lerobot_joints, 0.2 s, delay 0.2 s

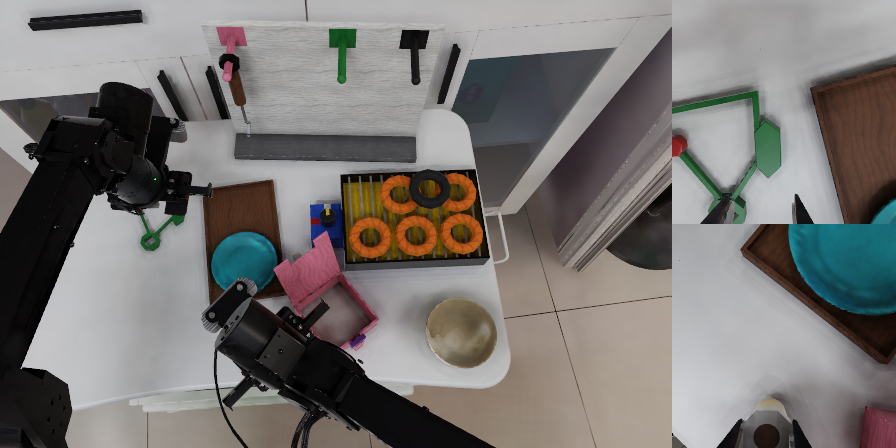R joints 60 115 96 -40 6 12, 276 108 41, 32 33 -89, 71 -70 0, 23. L joints -5 121 120 -68 -1 2, 474 262 67, 20 -2 -98, -9 -100 0, 32. Camera 158 12 761, 38 0 -93, 1 -100 0
{"right_j1.pos": 60.1, "right_j2.pos": 114.5, "right_j3.pos": 95.9, "right_j4.pos": -40.0, "right_j5.pos": 6.1, "right_j6.pos": 12.3, "right_grip.pos": 27, "left_j1.pos": -5.4, "left_j2.pos": 121.0, "left_j3.pos": 120.4, "left_j4.pos": -67.9, "left_j5.pos": -1.4, "left_j6.pos": 1.9, "left_grip.pos": 36}

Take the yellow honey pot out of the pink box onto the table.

{"right_j1.pos": 60.2, "right_j2.pos": 114.9, "right_j3.pos": 95.9, "right_j4.pos": -39.6, "right_j5.pos": 5.8, "right_j6.pos": 12.3, "right_grip.pos": 14, "left_j1.pos": -5.4, "left_j2.pos": 121.0, "left_j3.pos": 120.4, "left_j4.pos": -67.9, "left_j5.pos": -1.4, "left_j6.pos": 1.9, "left_grip.pos": 36}
